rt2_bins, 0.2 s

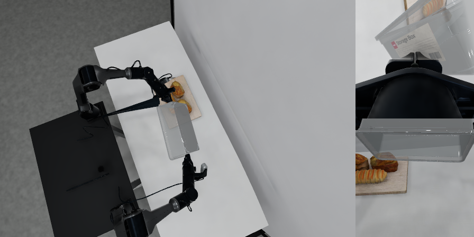R 428 -167 216, 33 73 -60, 7 62 78, 0. L 459 148 230, 33 -66 -68, -82 16 -55, 0. Camera 374 -150 1183, 8 20 -98, 92 -38 0

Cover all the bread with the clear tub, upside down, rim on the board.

0 131 155 132 123 99 150 255 129 156 131 154 98 95 255
